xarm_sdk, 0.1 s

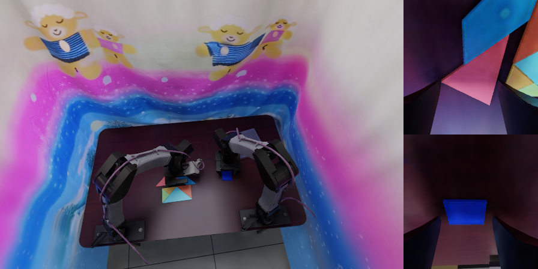R 213 -182 20, -1 -1 -100, -13 -99 1, 65. L 226 95 15, 0 0 -100, -100 -3 0, 71. Camera -162 -41 1000, 53 -3 -85, -10 -100 -2
right.set_servo_cartesian([213.3, -181.8, 19.5, 179.7, 0.3, -7.3])
right.set_gripper_position(634)
left.set_servo_cartesian([225.5, 95.3, 14.8, 179.7, 0.1, -88.3])
left.set_gripper_position(694)

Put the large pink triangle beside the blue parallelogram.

right.set_servo_cartesian([213.3, -181.8, 19.5, 179.6, 0.3, -7.4])
right.set_gripper_position(641)
left.set_servo_cartesian([225.1, 95.6, 15.0, 180.2, 0.1, -88.3])
left.set_gripper_position(802)
